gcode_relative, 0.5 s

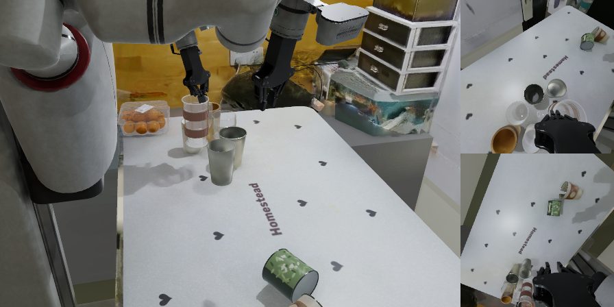R 344 -92 336, -13 23 -97, -85 -53 -2, 20. L 280 265 206, 21 -27 -94, -71 -70 4, 5. Camera 122 -790 634, 19 85 -49, 98 -21 0

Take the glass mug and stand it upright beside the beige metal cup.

T1 G91 G1 X0.0 Y0.0 Z0.0 A0.0 B0.0 C0.0 S22.5
T2 G91 G1 X0.2 Y1.1 Z-45.7 A0.0 B-0.2 C0.0 S0.0
